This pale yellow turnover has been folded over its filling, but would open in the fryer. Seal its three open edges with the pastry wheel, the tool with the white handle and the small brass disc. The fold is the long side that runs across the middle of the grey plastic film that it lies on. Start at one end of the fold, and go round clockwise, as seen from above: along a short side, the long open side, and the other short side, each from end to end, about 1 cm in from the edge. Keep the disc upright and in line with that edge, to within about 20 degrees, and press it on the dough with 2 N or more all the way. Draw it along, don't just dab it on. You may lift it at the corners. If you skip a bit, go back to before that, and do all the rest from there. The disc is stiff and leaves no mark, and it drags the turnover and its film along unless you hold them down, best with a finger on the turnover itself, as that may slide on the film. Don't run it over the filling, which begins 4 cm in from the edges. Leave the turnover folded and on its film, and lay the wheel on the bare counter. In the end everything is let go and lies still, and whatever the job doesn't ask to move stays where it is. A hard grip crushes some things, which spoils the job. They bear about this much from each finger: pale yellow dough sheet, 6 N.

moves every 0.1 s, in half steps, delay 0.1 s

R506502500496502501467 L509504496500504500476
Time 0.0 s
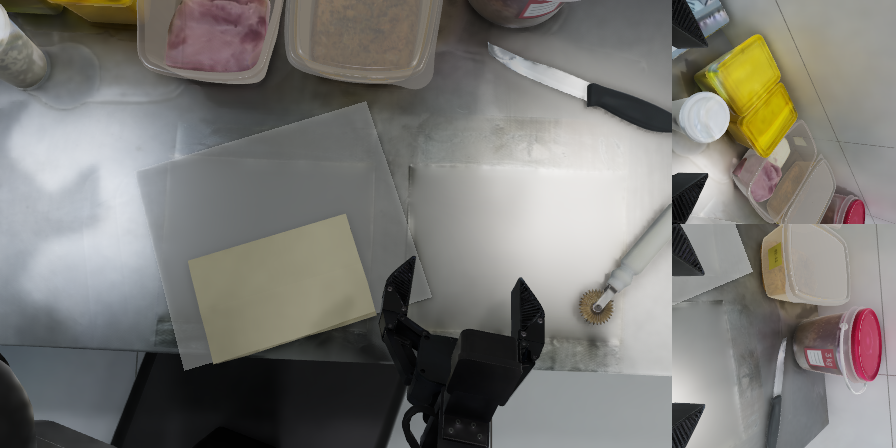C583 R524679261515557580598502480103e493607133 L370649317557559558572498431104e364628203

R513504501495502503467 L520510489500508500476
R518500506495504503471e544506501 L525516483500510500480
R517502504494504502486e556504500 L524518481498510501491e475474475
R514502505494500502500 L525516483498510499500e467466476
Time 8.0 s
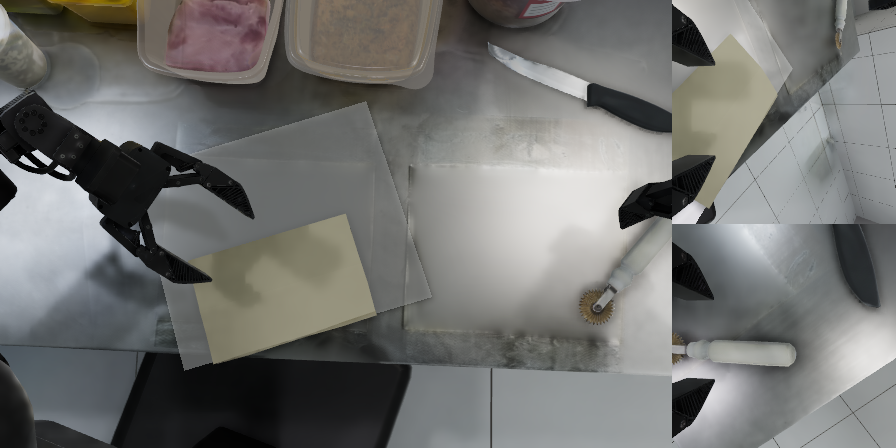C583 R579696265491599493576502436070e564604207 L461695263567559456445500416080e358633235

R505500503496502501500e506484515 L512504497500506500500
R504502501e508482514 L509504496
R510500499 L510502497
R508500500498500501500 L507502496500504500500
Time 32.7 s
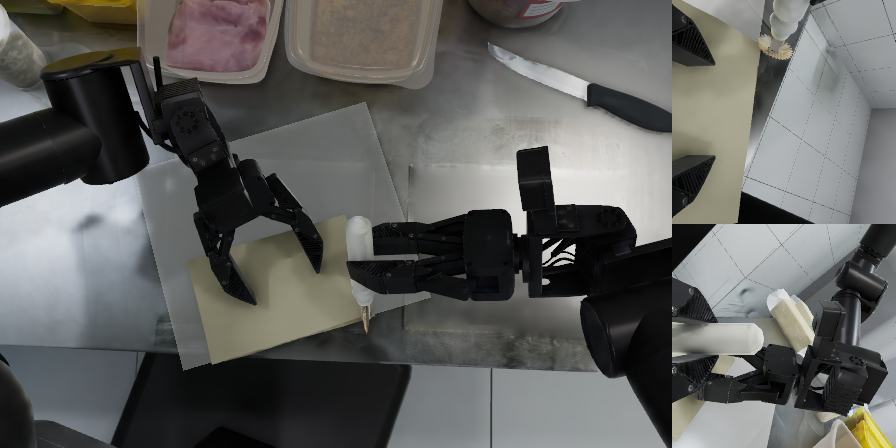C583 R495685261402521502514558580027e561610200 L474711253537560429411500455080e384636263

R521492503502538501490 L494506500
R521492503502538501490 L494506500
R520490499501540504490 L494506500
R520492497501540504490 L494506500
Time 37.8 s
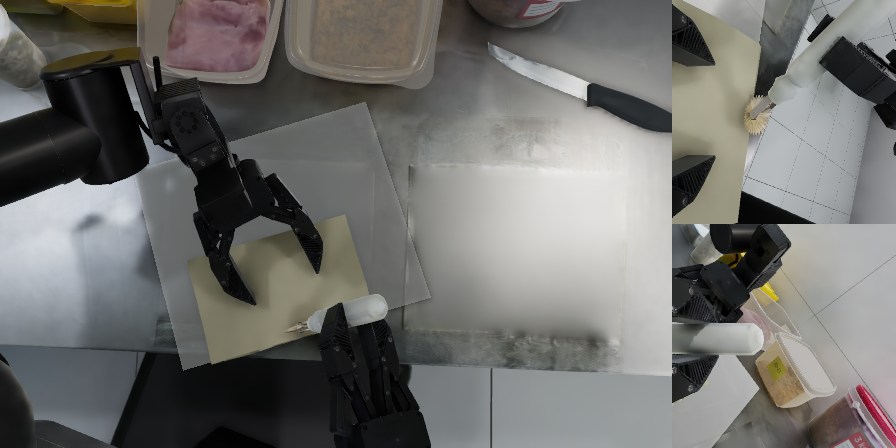C583 R492687248474515595580559512027e541617160 L474712253537560429411500455080e384636263

R472508489499500502490e480506487 L494506500
R479508491 L494506500
R477506491 L494506500
R477506491497498503490 L494506500
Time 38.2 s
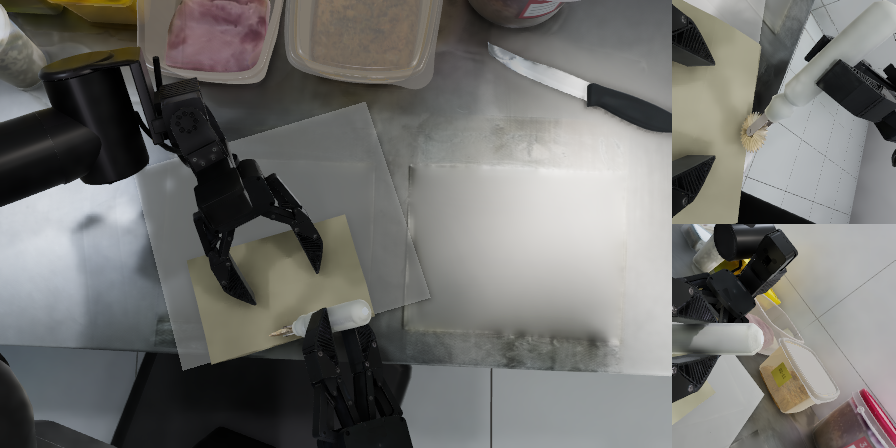C583 R488687247475515596580559512027e538619158 L473712253537560429411500455080e384636263

R477506491 L494506500
R477506491 L494506500
R482506494 L494506500
R491506496 L494506500
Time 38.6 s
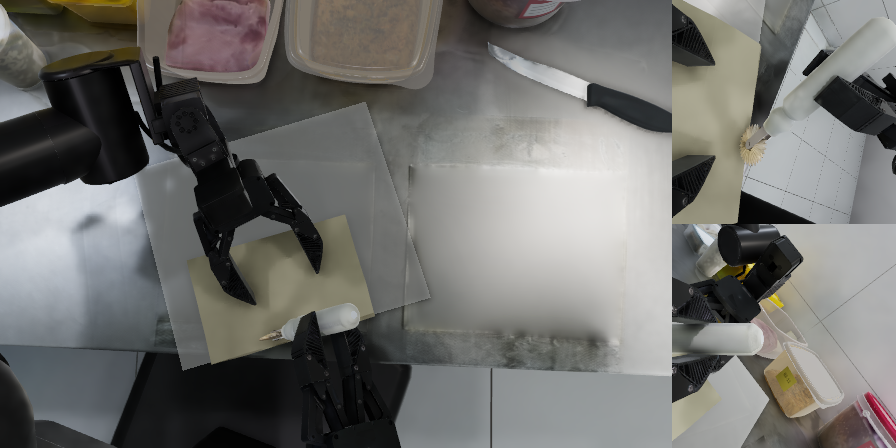C583 R485687246474515595579560512027e537619158 L473712253537560429411500455080e384636263

R493504498 L494506500
R493504498 L494506500
R495504497 L494506500
R495504497 L494506500
R495504497 L494506500
R495504497 L494506500
R498504499 L494506500
R498502499 L494506500
L494506500
R498502499 L494506500
L494506500
L494506500
L494506500
L494506500
L494506500
L494506500
R502490501 L494506500
R507480504502502499490 L494506500
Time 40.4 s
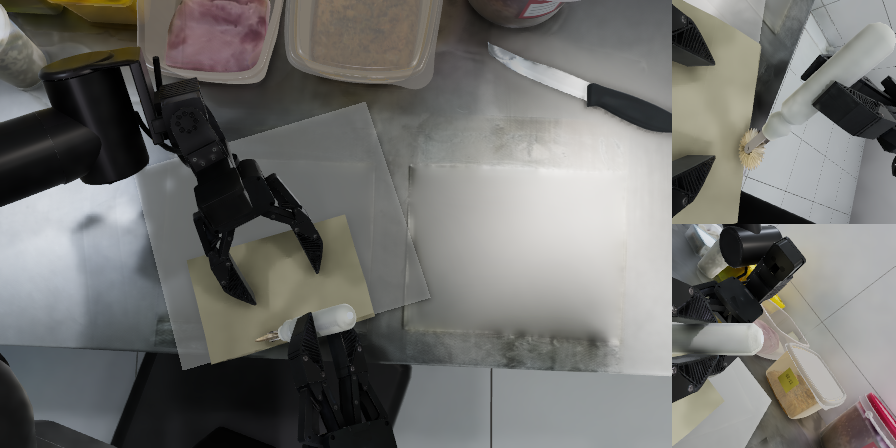C583 R484688245474516595579561512027e537619158 L473712253537560429411500455080e384636263

R537478513503502497490 L494506500
R564478525505502497490 L494506500
R578480531507502494490 L494506500
R577480534507502496490 L494506500
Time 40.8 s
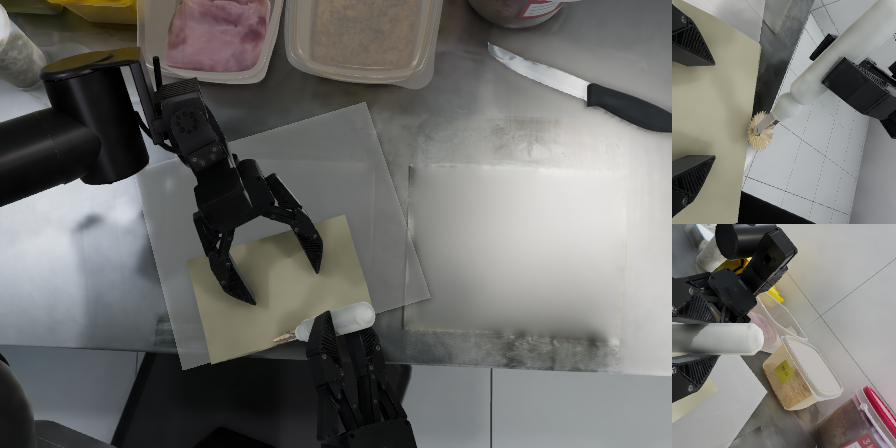C583 R491687246474518595580560511027e542616159 L473712253537560429411500455081e384636263

R575482532505500497490 L494506500
R568482530507500496490 L494506500
R548482527507500496490 L494506500
R539486523505502497490 L494506500
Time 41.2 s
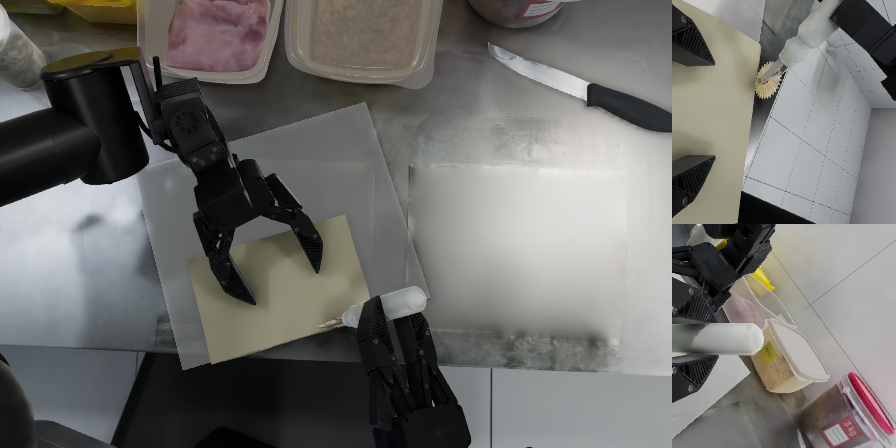C583 R503686250474517595581558511027e547612161 L473712253537560429411500455081e384636263

R539490521e506494500 L494506500
R534490520506502498490 L494506500
R529490515 L494506500
R524490512 L494506500
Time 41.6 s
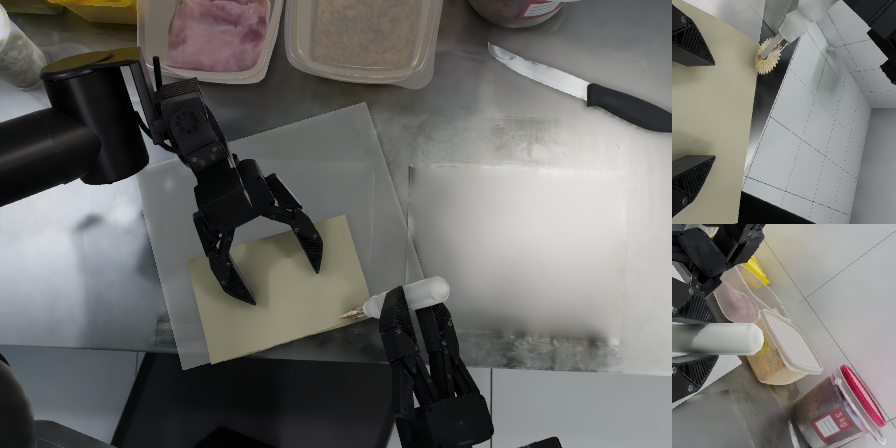C583 R509686252475517595581557511027e549611161 L473712253537560429411500455081e384636263

R520490513 L494506500
R516496512 L494506500
R513502509 L494506500
R513500509 L494506500
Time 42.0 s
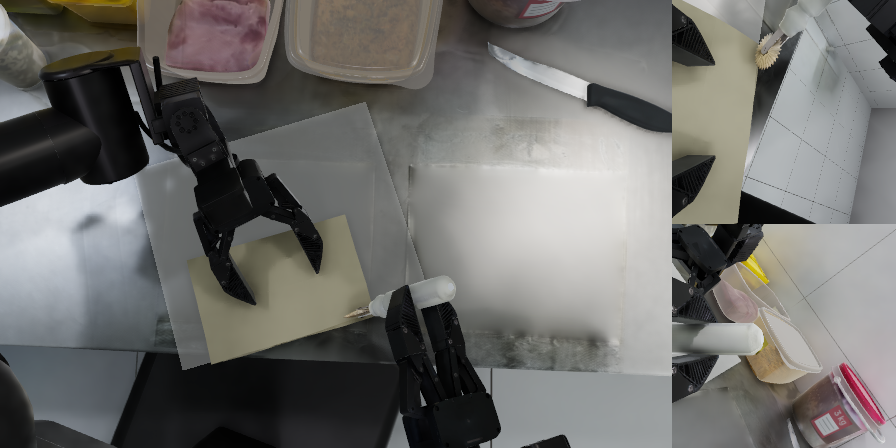C583 R510687253474516595581557512027e549611161 L473712253537560429411500455081e384636263

R512502507 L494506500
R514506505499502498490 L494506500
R514504505 L494506500
R514504505 L494506500
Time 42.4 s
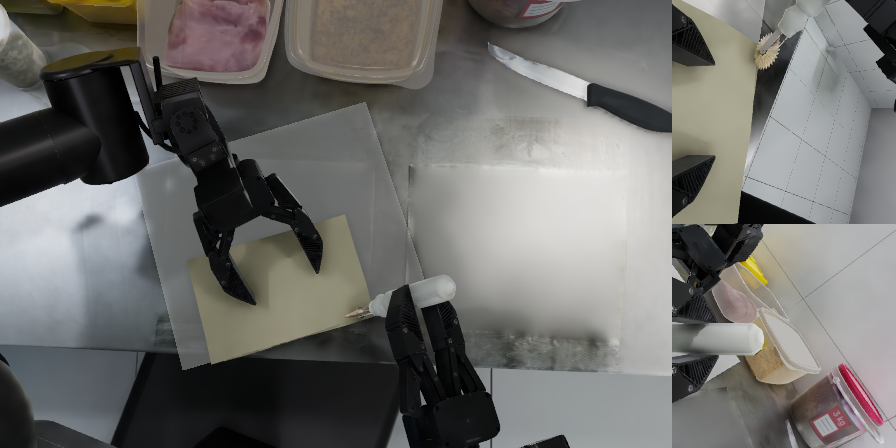C583 R510687253474515595581557513027e548613161 L473712253537560429411500455081e384636263

R514504505 L494506500
R514504505 L494506500
R514504505 L494506500
R514504505 L494506500
R513504503 L494506500
R513504503 L494506500
R514504505 L494506500
R514504505 L494506500
R513504503 L494506500
R513504503 L494506500
R513504503 L494506500
R499504496 L494506500
R487504489502504499490 L494506500
R474506486 L494506500
R462508487 L494506500
R455510485497498503490 L494506500
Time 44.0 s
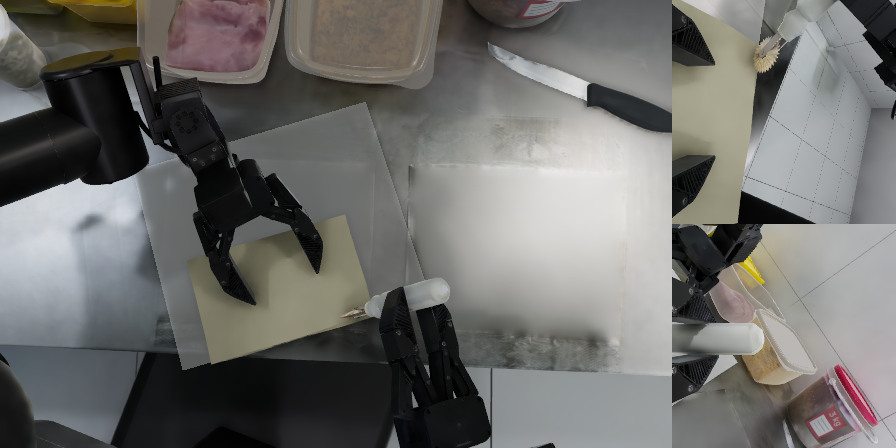C583 R508687252477513596582556512027e545614161 L473712253537560429411500455081e384636263

R450510484495498505490 L494506500
R447510481495498505490 L494506500
R447510479497498505490 L494504500
R449512480 L496506499
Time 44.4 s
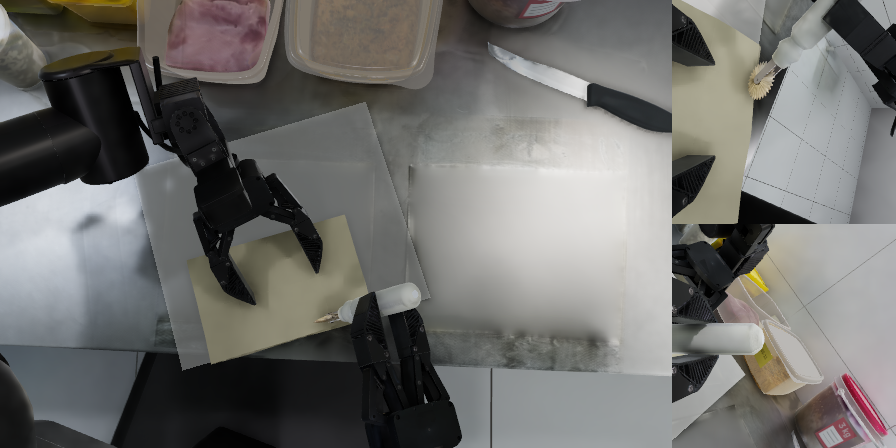C583 R500687251476513596581558512027e542616160 L473712253536560429411500455081e384636263

R451512480 L496506499
R451512480495498503490 L496504499
R451512478495498503490 L496504499
R453512479495498503490 L496504499
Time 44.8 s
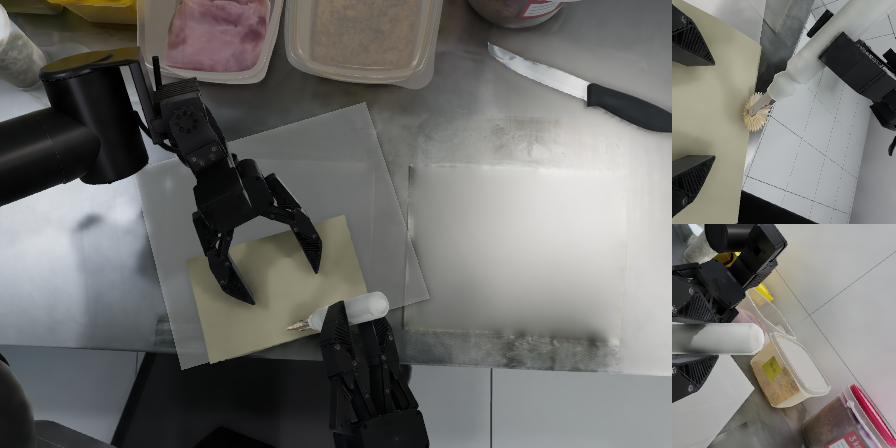C583 R492687248476513596580559513027e538619158 L473712253536560429411500455081e384636263

R455512479 L496506499
R451512480e468506481 L498506499
R452512482495500503490e466506480 L498504499
R459512484 L498504499
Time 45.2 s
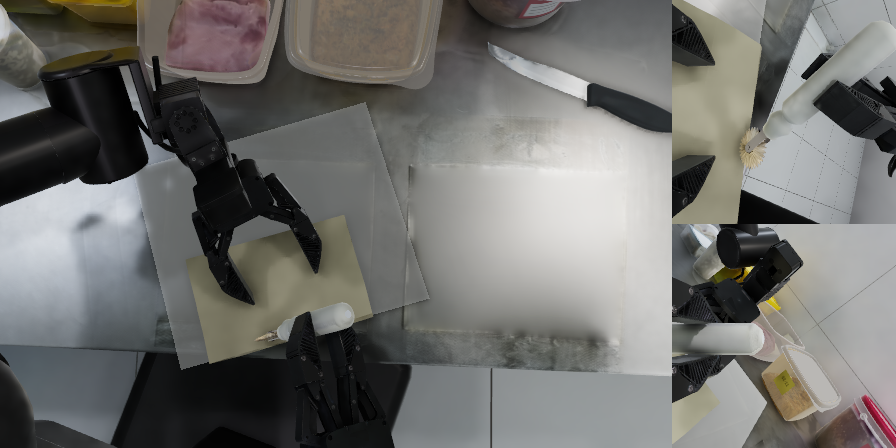C583 R483687245475513596579560512027e533621156 L473712253536560429411500455081e384636263

R459512484 L498504499
R459512484 L498504499
R463512485497500503490 L498504499
R472514487 L498504499
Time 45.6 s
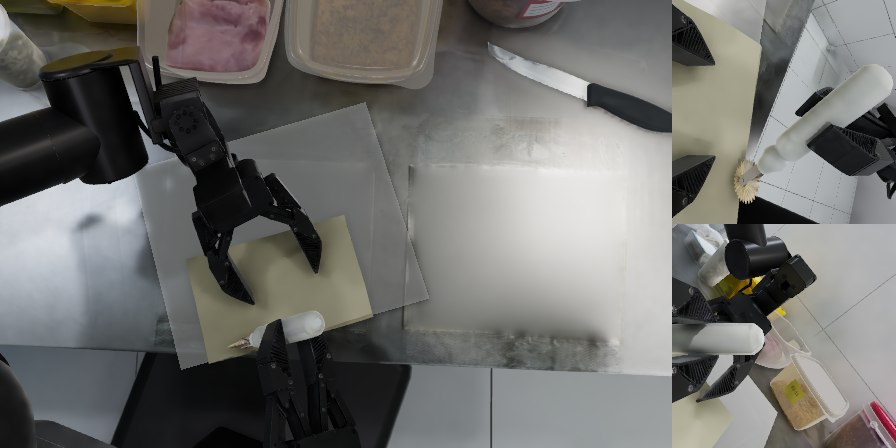C583 R475688244475513596578562511027e527622154 L473712253536560429411500455081e384636263

R476512488 L498504499
R476510488 L498504499
R476512488 L498504499
R485512489 L498504499
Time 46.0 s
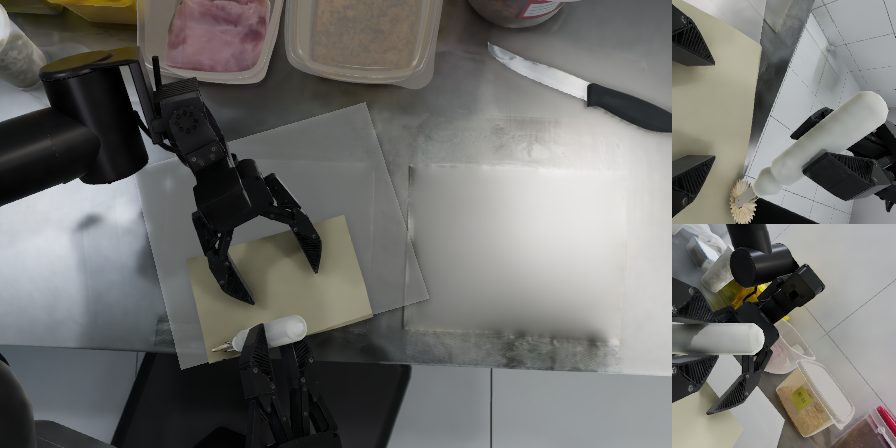C583 R471688242475513596577563511027e524623154 L473712253536560429411500455081e384636263

R487512489 L498504499
R485510489 L498504499
R482512488 L498504499
R483512490496498501490 L498504499
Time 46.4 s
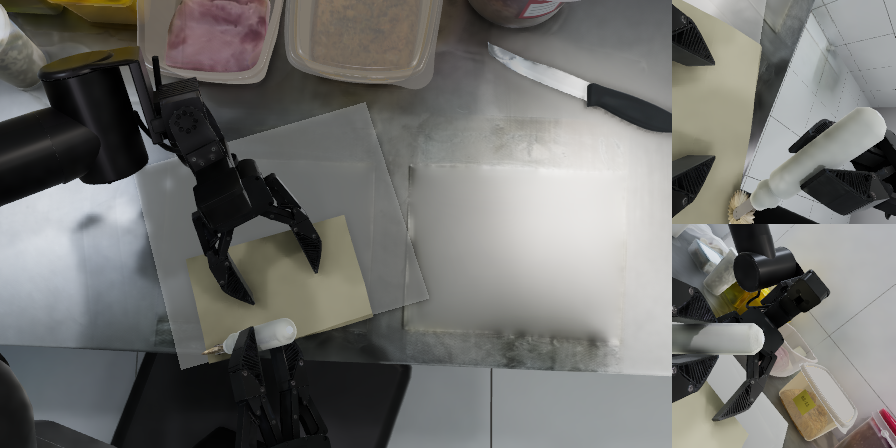C583 R468688242475513596577563511027e522624153 L473712253536560429411500455081e384636263

R485512491 L498504499
R492512492 L498504499
R494510493 L498504499
R496510493 L498504499
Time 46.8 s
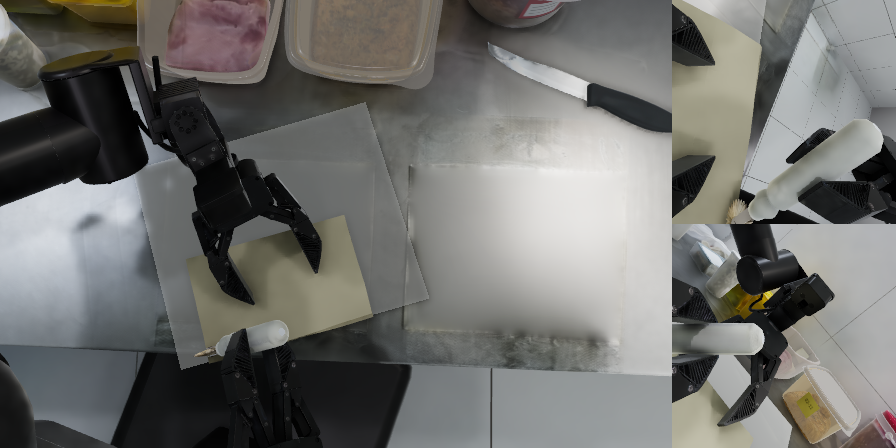C583 R466688241475513596577563511027e521624153 L473712253536560429411500455081e384636263

R496510493 L498504499
R498510494 L498504499
R498510494 L498504499
R498510494 L498504499
R498510494 L498504499
R498510494 L498504499
R498510494 L498504499
R498510494 L498504499
R498510494 L498504499
R498510494 L498504499
R499496496 L498504499
R500484500500500500490 L498504499
R493478504504488491490 L498504499
R485474512510478481490 L498504499
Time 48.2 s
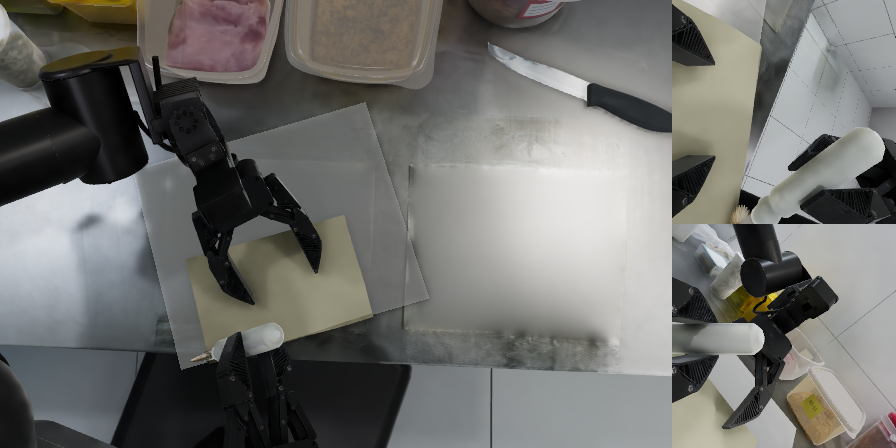C583 R464688240472515595577563512027e523623153 L473712253536560429411500455081e384636263

R491472521512474476490 L498504499
R491472523513474478490 L498504499
R490472519515474478490 L498504499
R486472518517474477490 L498504499
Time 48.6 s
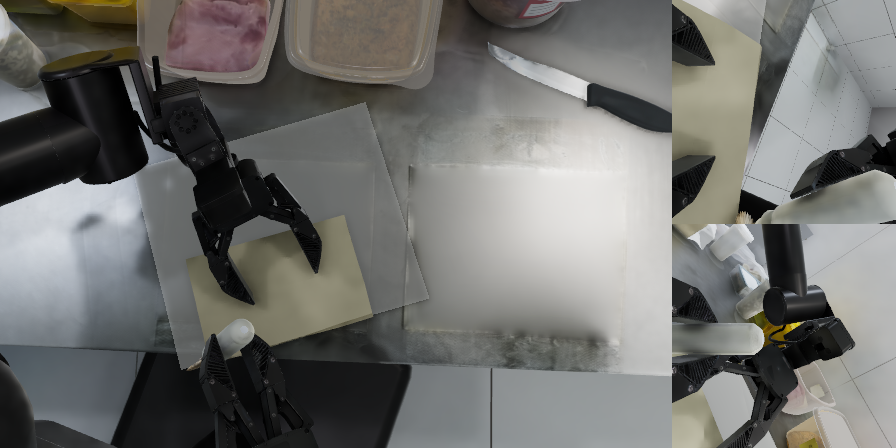C583 R459685240456516588581549531027e532620155 L473712253536560429411500455081e384636263

R486474516517472479490 L498504499
R487474514518472481490 L498504499
R486474510518472483490 L498504499
R483476506520472482490 L498504499
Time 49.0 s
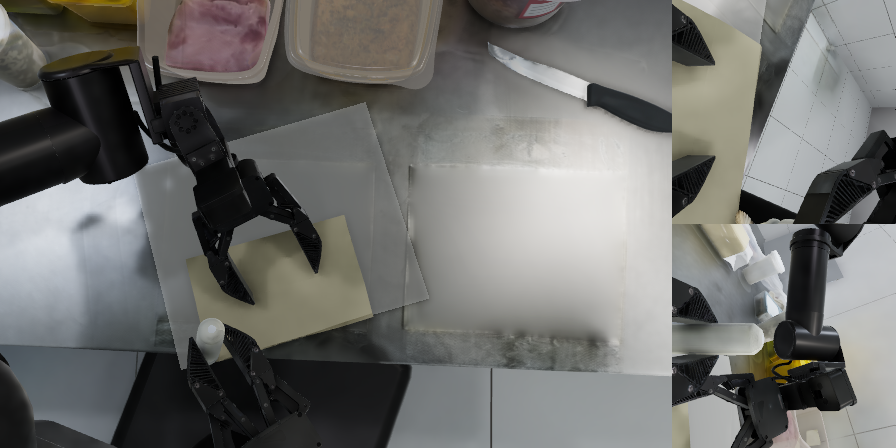C583 R454683240441517579579533552027e539618158 L473712253536560429411500455081e384636263

R485478504522472482490e522490513 L498504499
R486478502521474484490e520492511 L498504499
R490480501521474484490 L498504499
R486482495523472486490 L498504499
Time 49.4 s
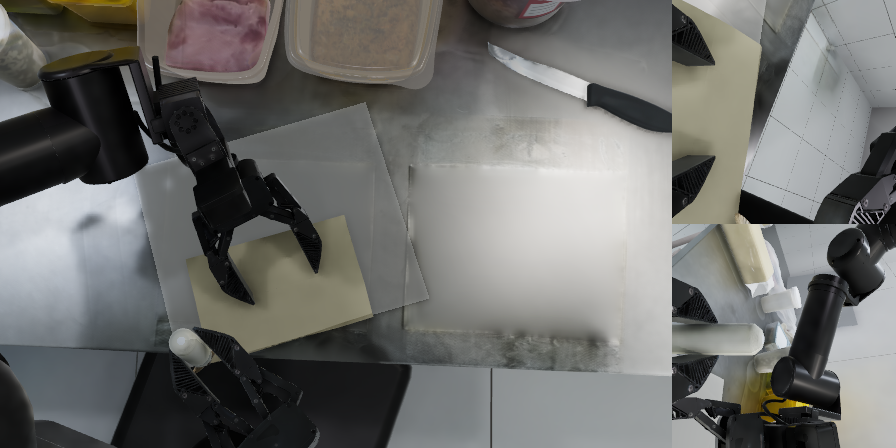C583 R450681238428517567569516571027e544616161 L473712253536560429411500455081e384636263

R491484496526472487490 L498504499
R490486494524472488490 L498504499
R494488493524472488490 L498504499
R496488491526472489490 L498504499
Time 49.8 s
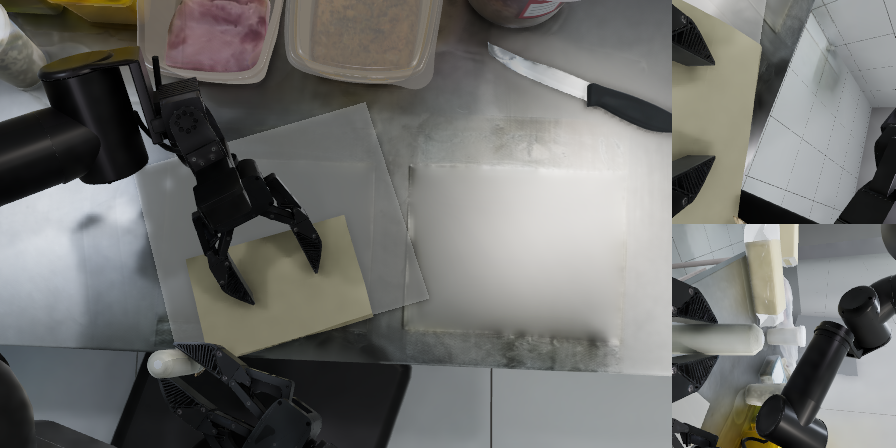C583 R446680234417516553553499585027e547616165 L473712253536560429411500455081e384636263

R497488488527472491490 L498504499
R499492488527470491490 L498504499
R501494487527470493490 L498504499
R503494489528472495490 L498504499
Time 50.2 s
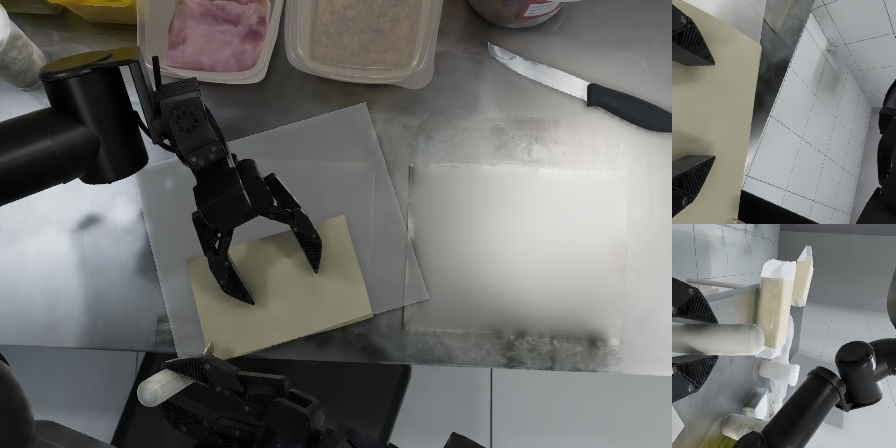C583 R445680229408515536533481592027e549617169 L473712253536560429411500455081e384636263

R503496487528472497490 L498504499
R504498484528470497490 L498504499
R507500486526470497490 L498504499
R511502487527472499490 L498506499
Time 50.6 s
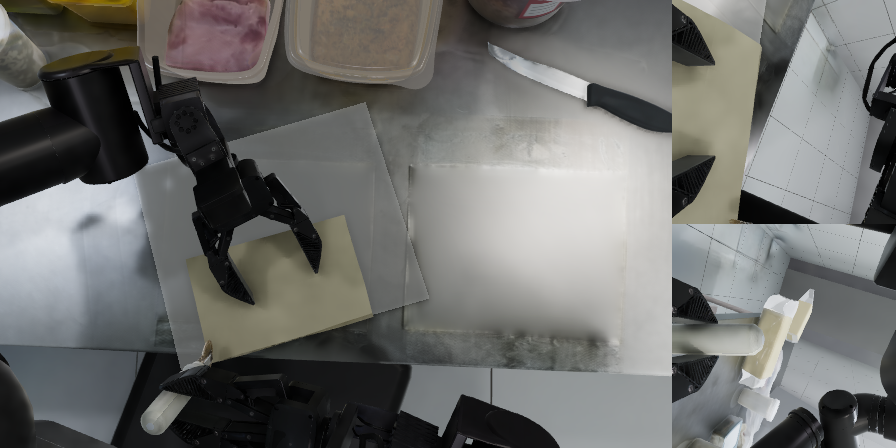C583 R445682224403514519513464592027e548620175 L473712253536560429411500455081e384636263

R513504486529472501490 L498506499
R513506488527472501490 L498504499
R515506496526472504490 L498504499
R516504498524476504490 L498504499
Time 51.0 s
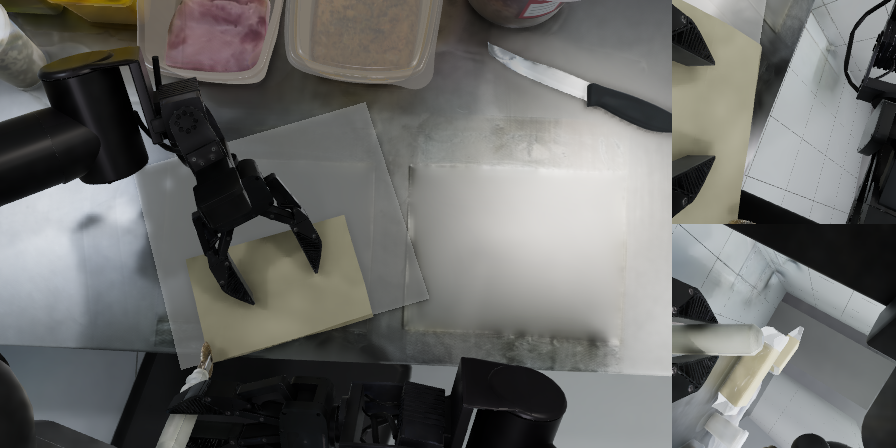C583 R447684219401513501494448585027e546623183 L473712253536560429411500455081e384636263

R513502503519482503490e486516533 L498504499
R508502506511492501490 L498504499
R503502510 L498504499
R503504503 L498504499
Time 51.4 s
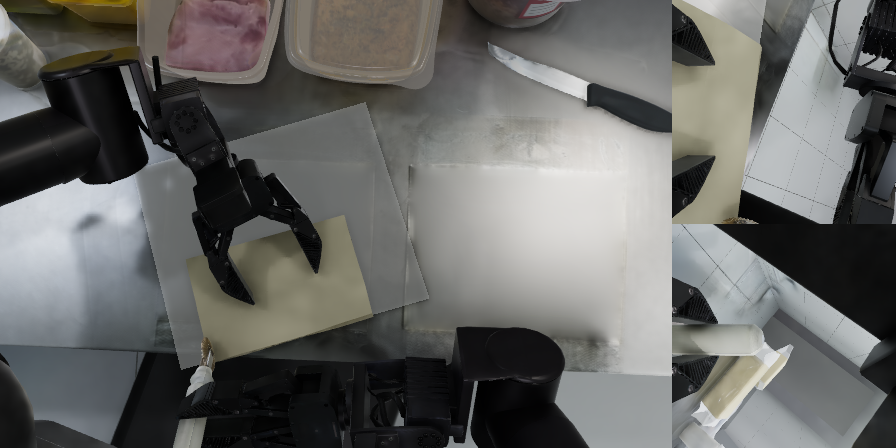C583 R449686218401512492486440579027e543627189 L473712253536560429411500455081e384636263

R504504501 L498504499
R506506500 L498504499
R508510500e509496518 L498504499
R506508500e510494516 L498504499
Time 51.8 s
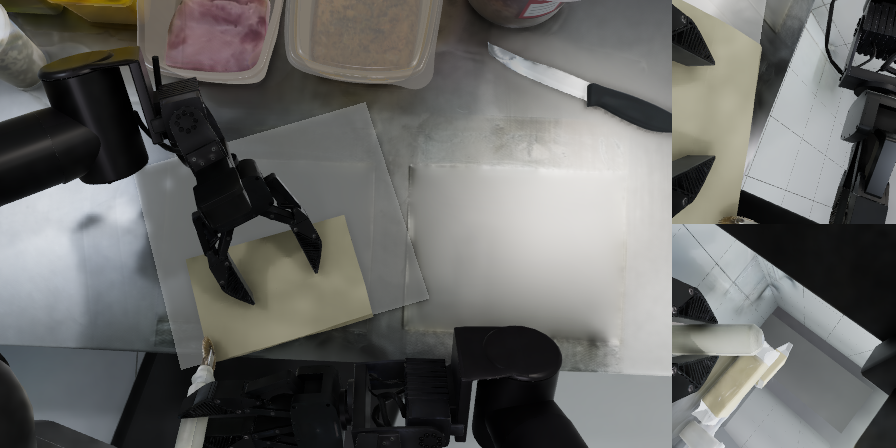C583 R449687218401511493488440579027e542628190 L473712253536560429411500455081e384636263

R508508500 L498504499
R509506502 L498504499
R509506502 L498504499
R509506502 L498504499
R509506502 L498504499
R507506502 L498504499
R507506502 L498504499
R507506502 L498504499
R507506502 L498504499
R507506502 L498504499
R507506502 L498504499
R507506502 L498504499
R508508506 L498504499
R507508511 L498504499
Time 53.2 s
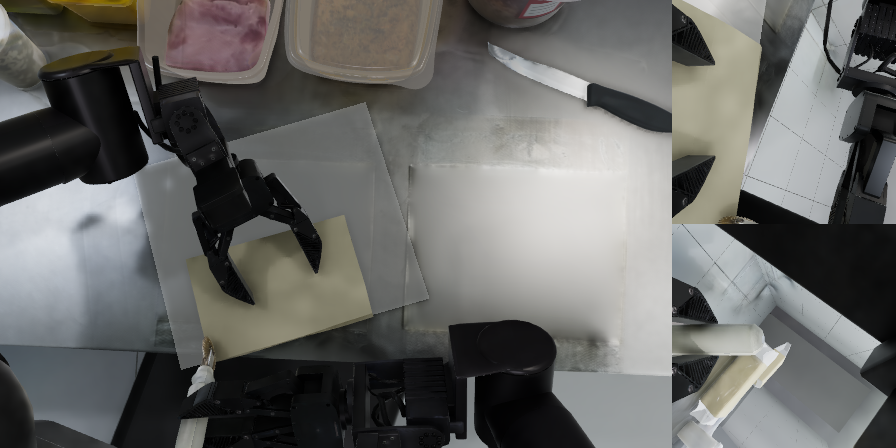C583 R449687218401510492487440579027e543627192 L473712253536560429411500455081e384636263

R504508522 L498504499
R500508533504500499490 L498504499
R496510549 L498504499
R495512559506502498490e494504547 L498504499
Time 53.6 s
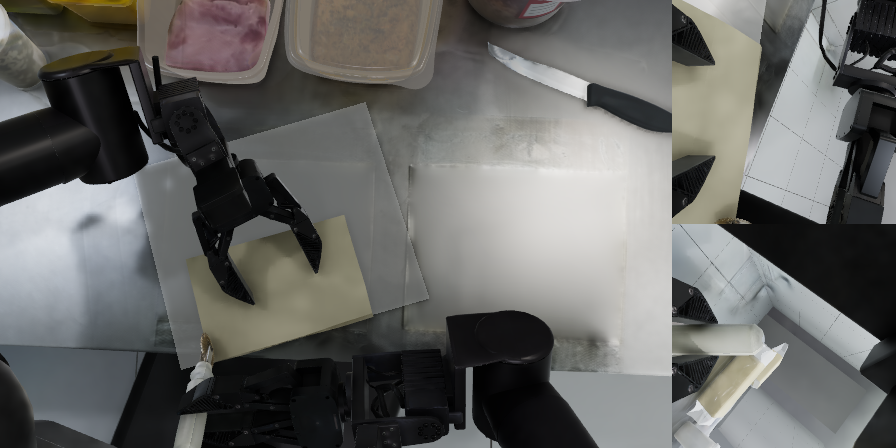C583 R448687220401509490487439578027e542628195 L473712253536560429411500455081e384636263

R494514566507502496490e493502553 L498504499
R496514563507500496490 L498504499
R494514566507502496490 L498504499
R494514564507502496490 L498504499
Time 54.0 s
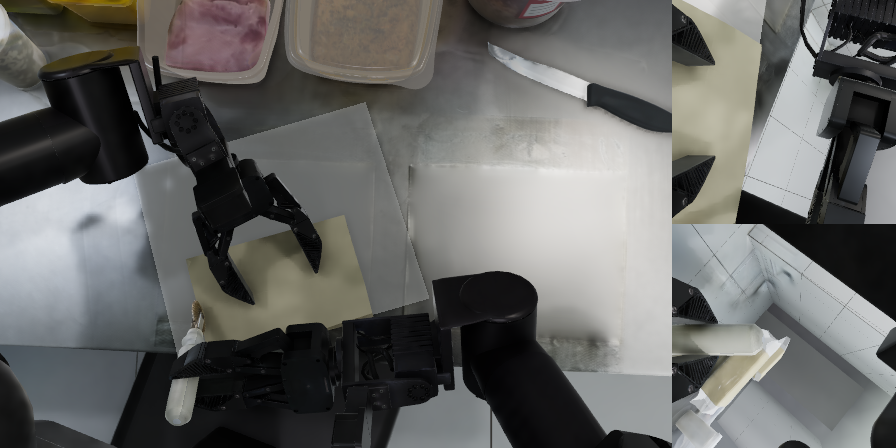C583 R446688229401508490488437577027e539630203 L473712253536560429411500455081e384636263

R500512548505502495490 L498506499
R502512539505502495490 L498506499
R499512537 L498506499
R498510542503502497490e495494543 L498504499
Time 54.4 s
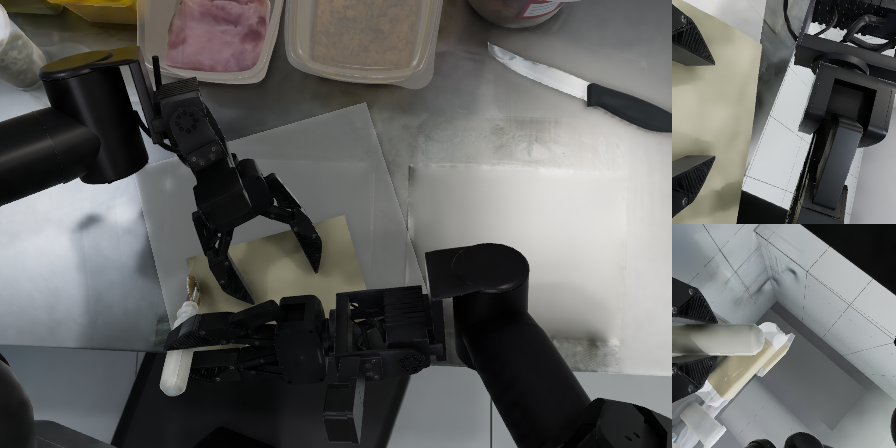C583 R444688237401508491487435575027e536630209 L473712253536560429411500455081e384636263

R502510532e500490539 L498504499
R504512524505500497490 L498504499
R502510524 L498504499
R502510524 L498504499
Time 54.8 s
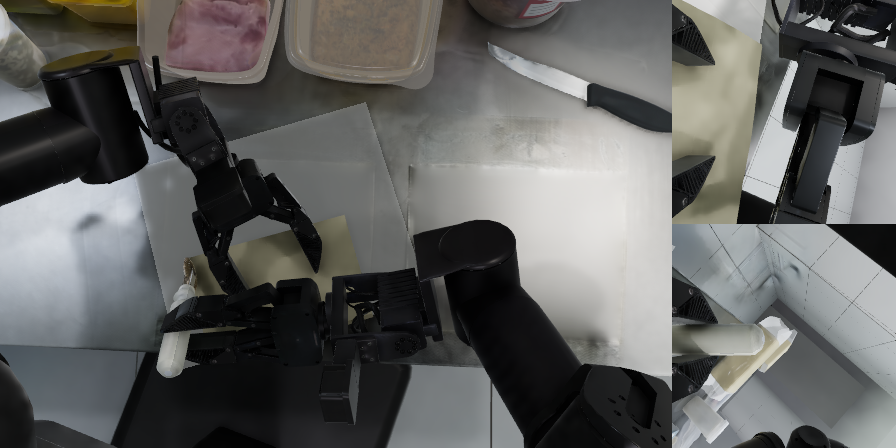C583 R443689241401508491488434574027e535630215 L473712253536560429411500455081e384636263

R503510526 L498504499
R502510524 L498504499
R502510522e501490527 L498504499
R504508515e505490519 L498504499
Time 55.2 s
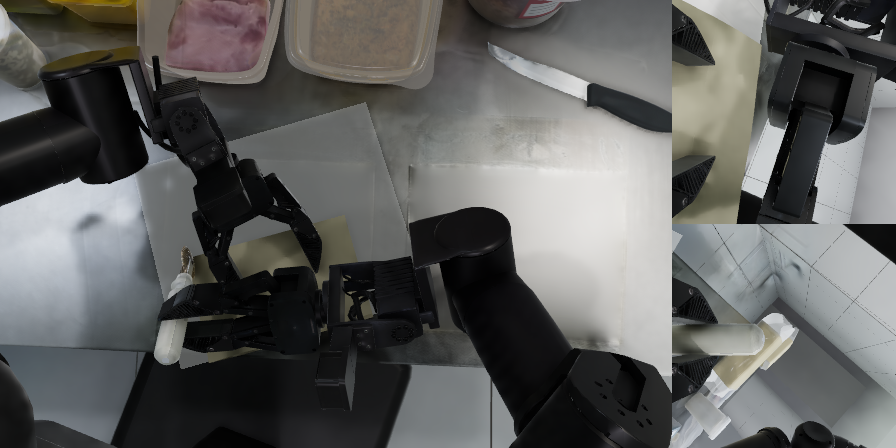C583 R442689244401507492489434574027e533630218 L473712253536560429411500455081e384636263

R506510507503498495490 L498504499
R506508507 L498504499
R506508507 L498504499
R506508507 L498504499
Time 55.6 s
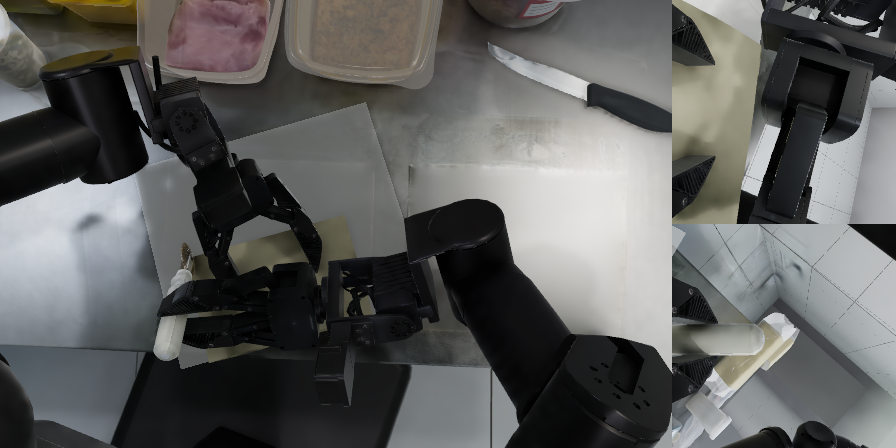C583 R442689245401508491488433574027e533629220 L473712253536560429411500455081e384636263

R506508507 L498504499
R506506507 L498504499
R505506505 L498504499
R505508505 L498504499
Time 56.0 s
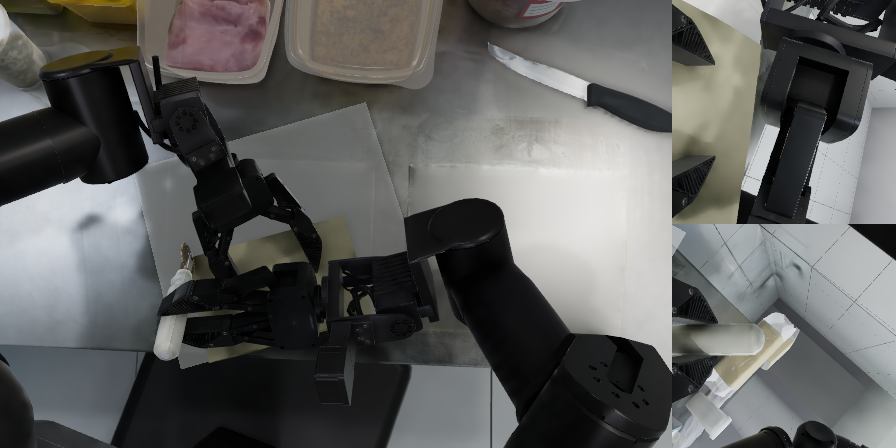C583 R442689245401508491488433574027e533629220 L473712253536560429411500455081e384636263

R506506507 L498504499
R506506507 L498504499
R506506507 L498504499
R505506505 L498504499
R501492502 L498504499
R498478499 L498504499
R498480494 L498504499
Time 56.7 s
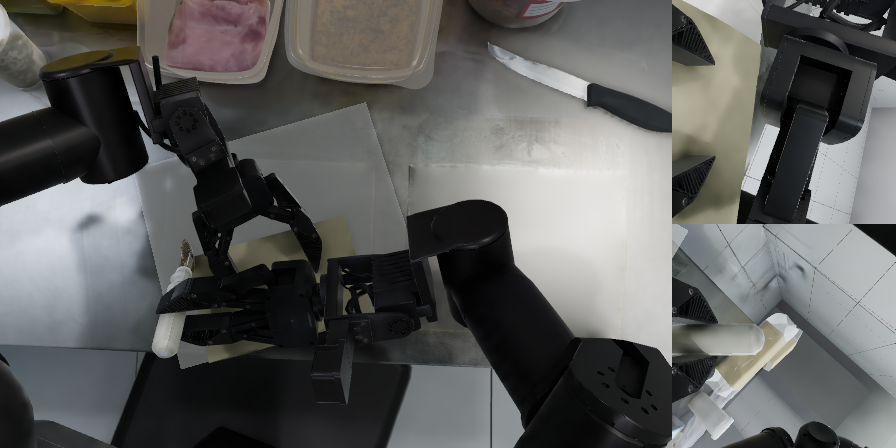C583 R442689246401511492487433573027e535629219 L473712253536560429411500455081e384636263

R497482490 L498504499
R497488497 L498504499
R498490499 L498504499
R498490499 L498504499
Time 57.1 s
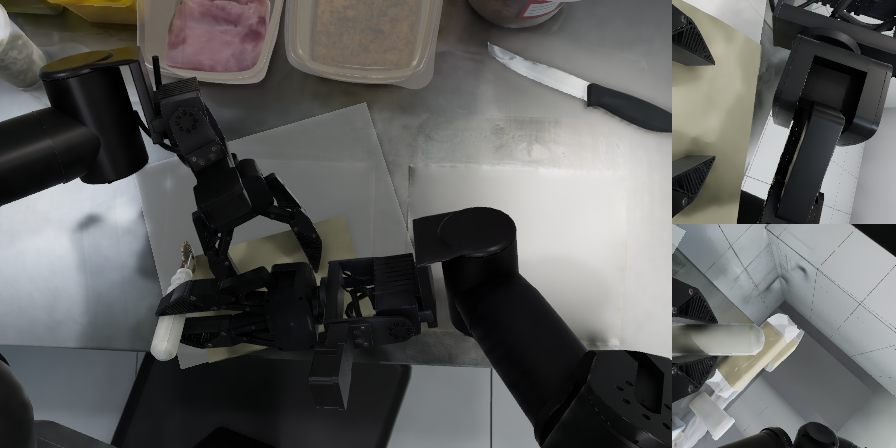C583 R442688245401511492487433573027e537628217 L473712253536560429411500455081e384636263

R498488499 L498504499
R498490499 L498504499
R498494501 L498504499
R499496502 L498504499
L498504499
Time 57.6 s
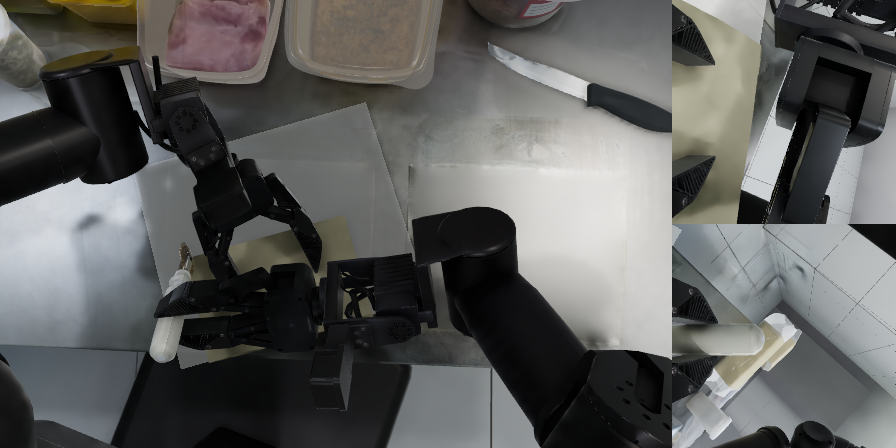C583 R442687245401510492487433573027e537628217 L473712253536560429411500455081e384636263

L498504499
L498504499
L498504499
R499498488501500496490 L498502499
R498496478501500489490 L498500499
R501496465501502487490 L498498499
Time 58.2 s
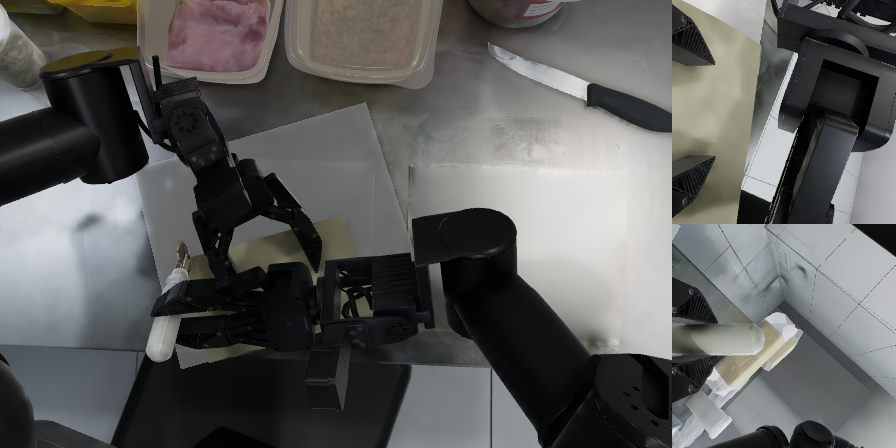C583 R441686244401512492486433573027e539627215 L473712253536560429411500455081e384636263

R498496461499502488490 L498498499
R498494461499500488490 L500496500
R497494466499500488490 L500494500
R500496475500500492490 L499494498
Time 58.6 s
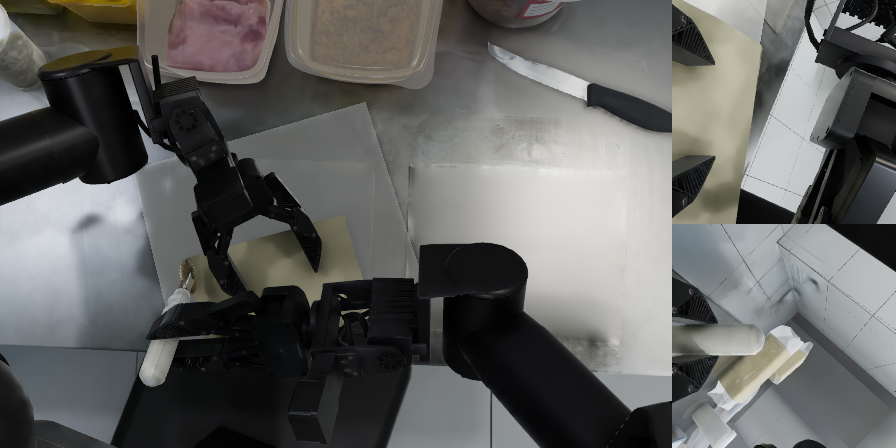C583 R441685238403522493480434573027e547623206 L473711253536560429411499455081e383636263

R504496474500500492490 L500492500
R508498473501502487490 L501490502
R510496466500502485490 L501486504
R507494465498500486490 L502484506
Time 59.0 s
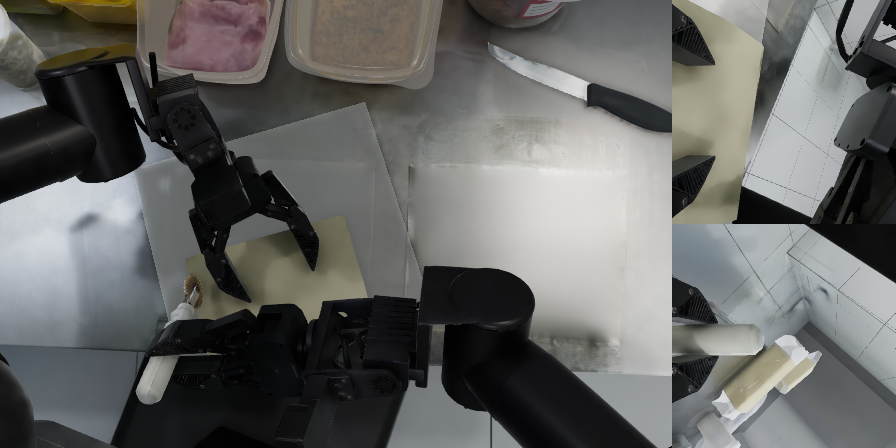C583 R442685234404529494476436573027e552620200 L472711254535561429411499455081e382636263

R508494467498500486490 L502484506
R513494472500502484490 L501478510
R518496473500502484490 L500472515
R520494474500500484490 L498470517
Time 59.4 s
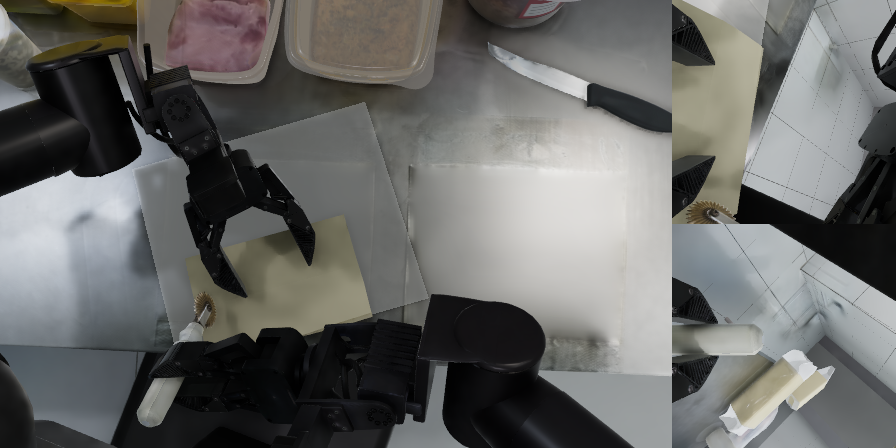C583 R444684229408539495470439573027e557614193 L471708255535561429411498455081e381635264

R520496474500500484490 L498470517
R517496477500502485490 L498470517
R520498480501500487490 L500470515
R525498485501500487490 L500468515
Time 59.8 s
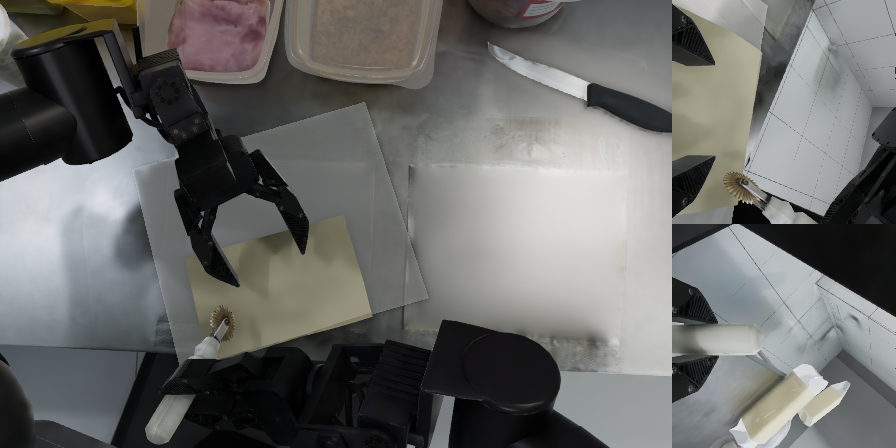C583 R447683225413549496464442573027e562608188 L469704258535561429411498454081e378634265

R529500491500502485490 L500466515
R528500489500502485490 L500466516
R526500489500500485490 L500468516
R522500490499500488490 L500472515
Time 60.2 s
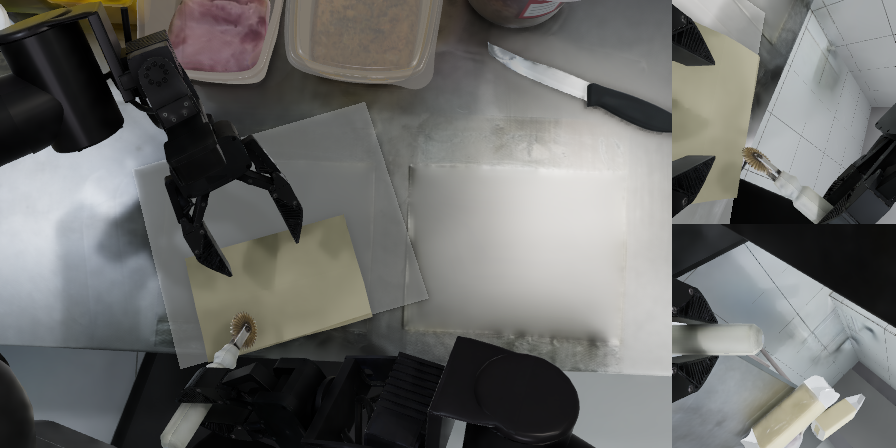C583 R452682223418557497459445573027e564603185 L468699261535561429411498454081e376633266

R523500494499502488490 L501476510
R530502496499502488490 L503478505
R532502498501500487490 L503480505
R533502502501500487490 L503480505e492488519
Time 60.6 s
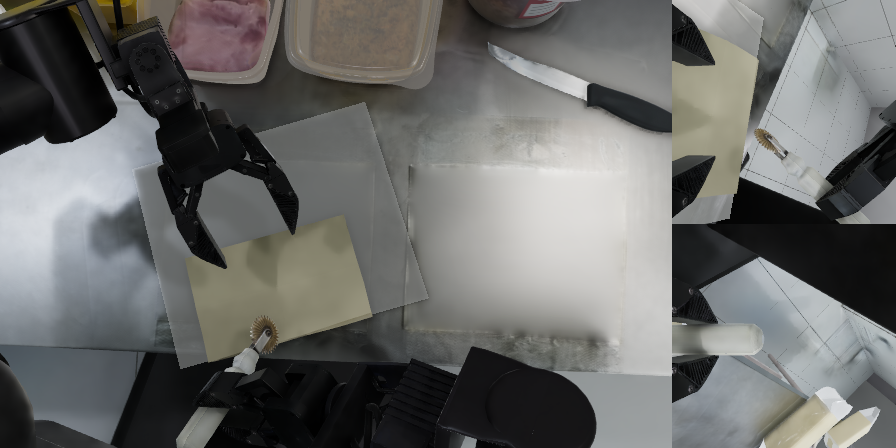C583 R457682222423564498456449573027e566598183 L467696263535561429411498454081e375632267

R534502504501500487490 L503480505e491488521
R534502504500502485490 L502482508
R523502502501502489490 L503484503
R523502502500500492490 L504488501
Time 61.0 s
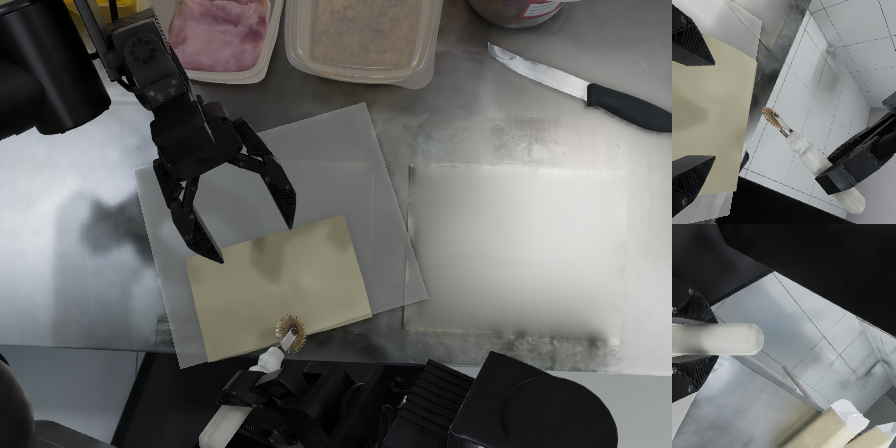C583 R463682223428570498452452574027e568594181 L467693264535561429411498454081e373631269

R528504505499500490490 L504492499
R534504510501502489490 L506492498
R531504508501502489490 L506492498
R533504508501500489490 L506492498e499492513
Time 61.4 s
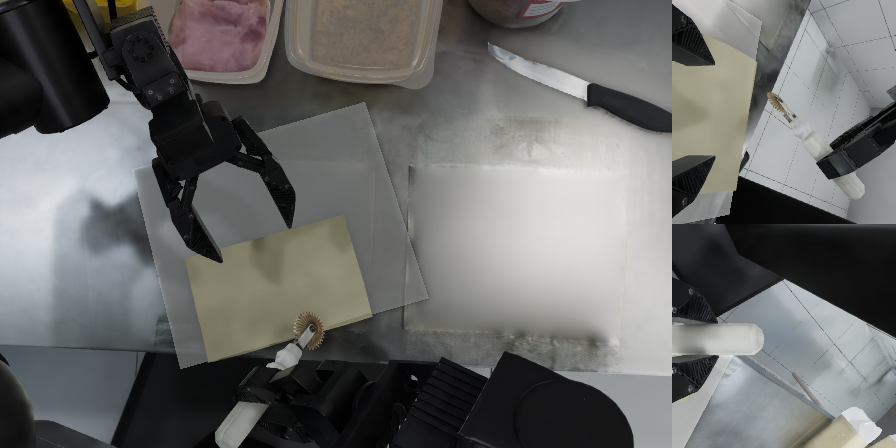C583 R468683224433574499450455574027e569591181 L467693264535561429411499454081e373630270

R533504508501500489490 L504494499e500492515
R535504509501502487490
R529504507499502490490
R527504508500500492490
